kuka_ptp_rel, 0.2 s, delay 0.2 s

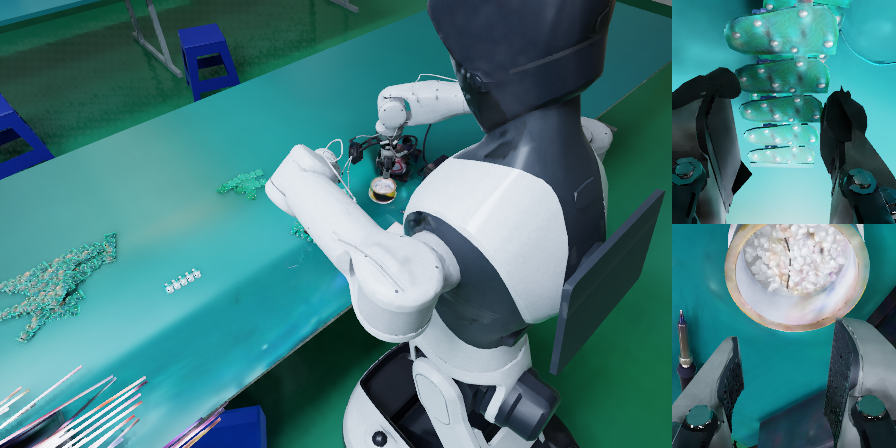R joints 0 -49 -10 -75 -8 -12 74, 476 -257 106, 0 0 -100, 77 -64 0, 40. L joints -8 -97 48 -53 71 -50 2, 491 45 48, 12 8 -99, -55 84 0, 35. Camera -174 501 999, 50 -42 -76, -65 -76 0

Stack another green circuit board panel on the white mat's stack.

R: GRIP(40.4)
L: PTP_REL {A1 -1.08, A2 -1.49, A3 -0.62, A4 -3.88, A5 -15.06, A6 3.47, A7 -13.25}
L: GRIP(23.4)
